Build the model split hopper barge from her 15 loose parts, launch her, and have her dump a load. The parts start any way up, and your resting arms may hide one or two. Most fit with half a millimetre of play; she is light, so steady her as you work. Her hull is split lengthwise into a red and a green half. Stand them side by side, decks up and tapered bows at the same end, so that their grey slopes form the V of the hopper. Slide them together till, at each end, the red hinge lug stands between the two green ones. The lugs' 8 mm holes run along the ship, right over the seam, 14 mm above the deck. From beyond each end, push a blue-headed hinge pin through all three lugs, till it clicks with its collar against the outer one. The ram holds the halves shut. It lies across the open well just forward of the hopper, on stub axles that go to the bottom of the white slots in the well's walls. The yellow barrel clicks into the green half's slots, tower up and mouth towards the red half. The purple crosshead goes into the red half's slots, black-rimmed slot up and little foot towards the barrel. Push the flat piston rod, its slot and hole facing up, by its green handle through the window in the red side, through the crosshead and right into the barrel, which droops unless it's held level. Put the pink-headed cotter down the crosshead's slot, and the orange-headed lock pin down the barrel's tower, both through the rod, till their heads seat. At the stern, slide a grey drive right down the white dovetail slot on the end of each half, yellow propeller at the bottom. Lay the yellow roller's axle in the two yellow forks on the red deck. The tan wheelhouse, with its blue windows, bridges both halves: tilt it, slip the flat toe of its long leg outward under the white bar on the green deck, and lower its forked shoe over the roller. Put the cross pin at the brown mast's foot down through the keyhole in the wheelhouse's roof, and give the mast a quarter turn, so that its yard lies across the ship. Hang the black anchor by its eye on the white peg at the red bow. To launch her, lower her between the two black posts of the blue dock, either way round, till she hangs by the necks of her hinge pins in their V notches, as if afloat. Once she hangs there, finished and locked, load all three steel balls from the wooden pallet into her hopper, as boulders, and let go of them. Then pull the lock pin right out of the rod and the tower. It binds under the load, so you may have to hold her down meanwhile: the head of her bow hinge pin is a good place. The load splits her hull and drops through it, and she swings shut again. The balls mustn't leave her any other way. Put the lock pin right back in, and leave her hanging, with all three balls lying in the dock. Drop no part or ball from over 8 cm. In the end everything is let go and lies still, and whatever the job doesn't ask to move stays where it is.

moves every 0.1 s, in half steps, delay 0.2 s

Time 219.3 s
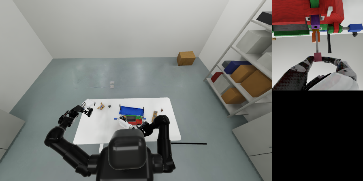C550 R472747364495553585400496496013e551679329 L392734389510598519538478590031e378665294

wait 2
R500498500500502500492
R500500500498504498492
R500502500498506498492
R498504500498506498492
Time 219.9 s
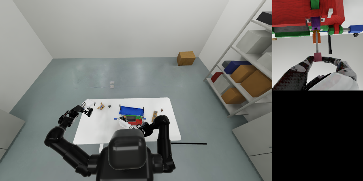C550 R472747364496553585400496498013e551680329 L392734389510598519538478590031e378665294

R498508500
R500512500e508520500
R502514500e510522501
R506516502
